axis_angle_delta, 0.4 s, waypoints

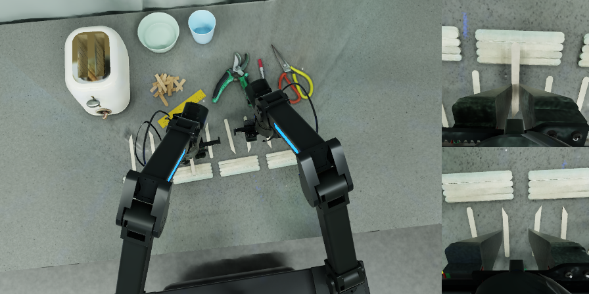R 408 -144 45, -4 0 -100, 2 100 0, 39. L 385 67 36, -1 0 -100, -6 100 0, 8. Camera 105 26 1317, 22 -4 -97, -15 -99 0

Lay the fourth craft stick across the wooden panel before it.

right position: 1.8 -1.3 -0.2; rotation: -0.21 -0.94 0.26 1.6; gripper: 3.7
left position: -2.8 0.0 0.4; rotation: -0.11 -0.69 -0.72 1.5; gripper: 0.0
